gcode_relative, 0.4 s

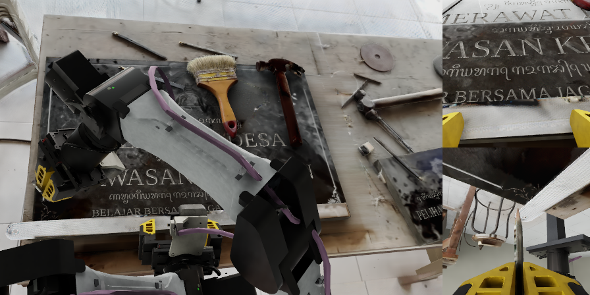R 263 144 106, -31 53 -79, -79 -60 -10, 6. L 246 -68 31, 90 9 -43, 10 -99 0, 84. Camera 2 7 719, 51 -19 -84, -1 -98 22

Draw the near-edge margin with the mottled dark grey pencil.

T1 G91 G1 X-0.3 Y0.6 Z0.2 A0.0 B-0.2 C-0.1 S0.0
T2 G91 G1 X0.0 Y0.0 Z0.0 A0.0 B0.0 C0.0 S85.0
